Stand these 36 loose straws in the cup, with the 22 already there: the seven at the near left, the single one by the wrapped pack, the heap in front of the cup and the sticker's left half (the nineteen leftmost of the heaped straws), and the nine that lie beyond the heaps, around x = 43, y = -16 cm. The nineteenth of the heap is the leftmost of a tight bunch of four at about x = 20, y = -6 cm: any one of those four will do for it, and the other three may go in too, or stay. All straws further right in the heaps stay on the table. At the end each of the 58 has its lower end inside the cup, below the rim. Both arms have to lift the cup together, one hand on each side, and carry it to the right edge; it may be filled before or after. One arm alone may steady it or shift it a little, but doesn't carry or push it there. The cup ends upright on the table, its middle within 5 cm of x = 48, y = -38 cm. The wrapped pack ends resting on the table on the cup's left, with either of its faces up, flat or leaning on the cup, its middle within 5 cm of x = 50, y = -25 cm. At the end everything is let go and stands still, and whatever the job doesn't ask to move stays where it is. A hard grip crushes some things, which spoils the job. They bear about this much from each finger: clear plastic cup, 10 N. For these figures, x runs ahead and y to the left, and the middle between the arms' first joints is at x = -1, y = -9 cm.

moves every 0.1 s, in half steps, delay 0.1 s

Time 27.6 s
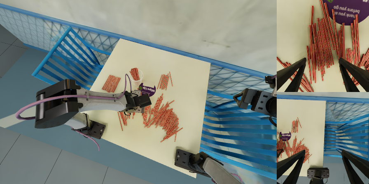C569 R602600276514588545596499472090 L491674290508597524599496484079

L501496504
L499496504
L501496504
L502498502
L502498502
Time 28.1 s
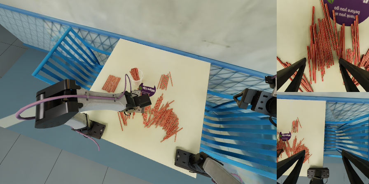C569 R602600276514588545596499472090 L491674290508596525599496485079

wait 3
L499500504
L497504503
L495508503499500504500
L494512501
L494514501499500506500
L494516501498500508500
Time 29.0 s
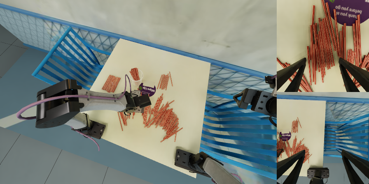C569 R602600276514588545596499472090 L490675290507597525599497485079

L492518500498500508500
L494514501499500506500
L494512501499500506500
L494514499499500506500
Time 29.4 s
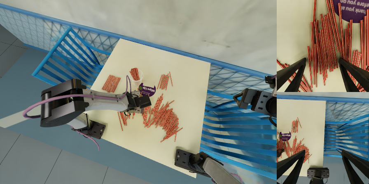C569 R602600276514588545596499472090 L489677290504597524599500485079

L492516498498500508500
L500500500500500500500
hold
L500498500
L498498500
L498496500
L498496500
L495504497500500502500
L491514494497500505500
L491514494497500503495
L491514494497500503495
L491514494497500503494
L491514494497500505494
